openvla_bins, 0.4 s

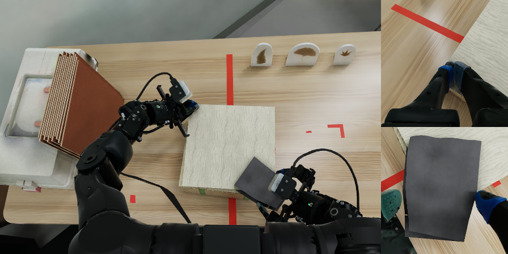R 194 154 823, -52 -15 84, 55 -81 20, 83. L 15 -57 929, 77 -17 62, 47 80 -36, 0. Camera 928, -11 -37 -92

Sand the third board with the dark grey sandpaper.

129 125 121 134 120 131 134 128 122 118 129 128 127 0
